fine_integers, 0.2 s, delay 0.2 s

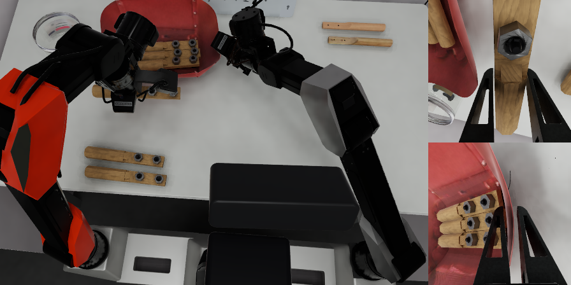R 508 49 63, 67 52 -53, 1 -72 -70, 10. L 320 235 136, 24 2 -97, -97 -1 -24, 27. Camera -41 48 800, 35 0 -94, 4 -100 1
50811,4942,6290,-22373,3369,-8620,977,31994,23456,13565,-20967,20747,-2395,2698

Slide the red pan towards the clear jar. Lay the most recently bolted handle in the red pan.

50506,8079,6278,-22273,3207,-8516,324,32267,23752,13895,-21044,20617,-2646,2003
